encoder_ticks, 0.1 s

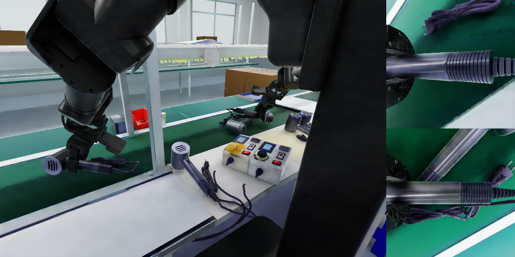R joints 9 -45 19 -95 12 34 15, 410 -423 59, 57 -8 -82, 67 -54 52, 33. L joints 3 53 -15 -74 -79 -13 -32, 391 568 63, 44 28 -85, -76 63 -18, 34. Camera -324 531 459, 77 -50 -40, -55 -84 0
2145,1533,2268,972,2187,2435,2224,33,2083,2651,1872,1207,1147,1903,1683,34

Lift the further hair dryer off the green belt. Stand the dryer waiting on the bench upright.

2189,1539,2233,897,2178,2455,2185,0,2136,2698,1869,1114,1114,1915,1603,0
